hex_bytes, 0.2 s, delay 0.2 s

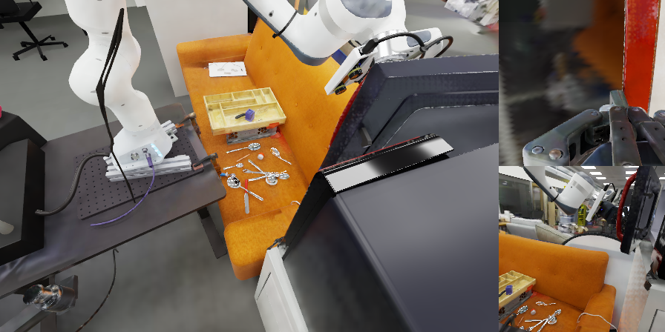R 271 315 252, 4 49 -87, 0 87 49, 0. Camera 1038, 0 81 58, 100 0 0

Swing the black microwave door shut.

8097E1836800800800FFF
